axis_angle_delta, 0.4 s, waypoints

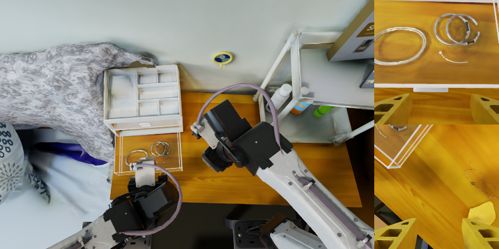R 220 -68 168, 18 18 -97, 71 -70 0, 40. L 170 124 54, 63 0 -78, 7 -100 5, 54. Camera 68 13 807, 34 0 -94, -1 -100 0

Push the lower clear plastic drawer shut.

right position: 0.0 -0.1 0.0; rotation: 0.26 -0.93 0.27 0.2; gripper: 4.0
left position: 8.2 1.2 -0.7; rotation: 0.27 -0.96 -0.02 14.4; gripper: 5.4
